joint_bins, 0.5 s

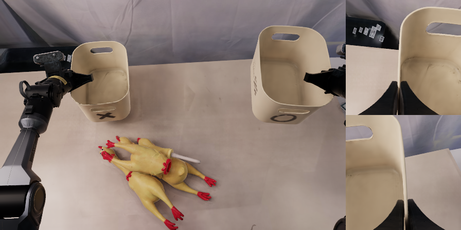R joints -22 94 -89 17 46 -16, 445 -426 326, 73 -8 -68, -18 -98 -8, 3. L joints -3 121 -98 -1 27 -7, 575 287 200, 74 0 -68, 7 -100 7, 3. Camera 71 -3 905, 44 -3 -90, -6 -100 0

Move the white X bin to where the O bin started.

128 128 128 128 128 128 0 135 129 127 133 128 123 0
